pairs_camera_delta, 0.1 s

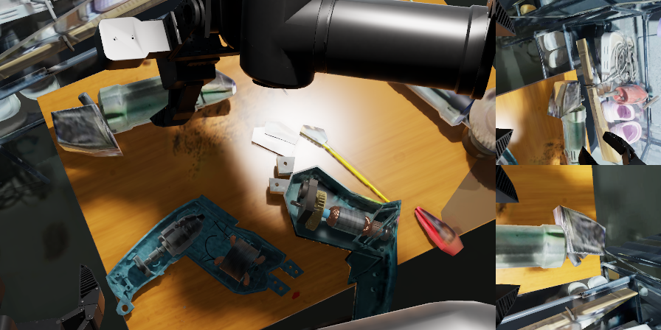R -138 -104 856, -49 27 83, -28 -95 14, 85. L -248 123 749, -12 -67 73, 99 -12 5, 94. Camera 905, 0 -24 -97

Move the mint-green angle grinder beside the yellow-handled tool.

R: position x=+0 y=+0 z=+4 rotation rx=-0.1 ry=+0.2 rz=+0.1 grip=+1
